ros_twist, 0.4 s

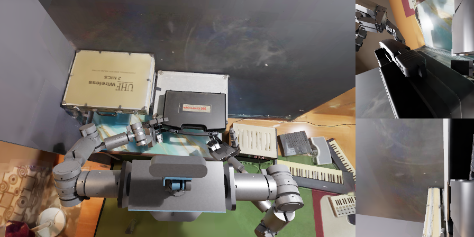R 327 -268 305, 75 28 60, -9 -85 52, 162, tips -101 3 163, -216 -172 114, -196 -200 115, -51 -80 44, -35 -101 42. L 386 73 216, 30 -94 13, -27 -22 -94, 73, tips -106 13 159, -143 125 139, -111 135 141, -47 84 41, -28 104 41. Camera -13 3 1482, 34 0 -94, 2 -100 1

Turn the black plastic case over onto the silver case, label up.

right_twist: {linear: {x: -0.004, y: -0.004, z: -0.052}, angular: {x: 0.02, y: -0.04, z: 0.04}}
right_gripper: {position: 0.162}
right_thumb: {thumb_x: 0.000, thumb_y: 0.000, thumb_z: 0.000}
right_index: {index_x: 0.000, index_y: 0.000, index_z: 0.000}
right_middle: {middle_x: 0.000, middle_y: 0.000, middle_z: 0.000}
right_ring: {ring_x: 0.000, ring_y: 0.000, ring_z: 0.000}
right_little: {little_x: 0.000, little_y: 0.000, little_z: 0.000}
left_twist: {linear: {x: 0.000, y: 0.004, z: -0.010}, angular: {x: 0.02, y: -0.11, z: 0.03}}
left_gripper: {position: 0.089}
left_thumb: {thumb_x: 0.003, thumb_y: 0.026, thumb_z: -0.005}
left_index: {index_x: -0.019, index_y: 0.021, index_z: 0.004}
left_middle: {middle_x: -0.027, middle_y: 0.032, middle_z: 0.006}
left_ring: {ring_x: 0.000, ring_y: 0.000, ring_z: 0.000}
left_little: {little_x: 0.000, little_y: 0.000, little_z: 0.000}
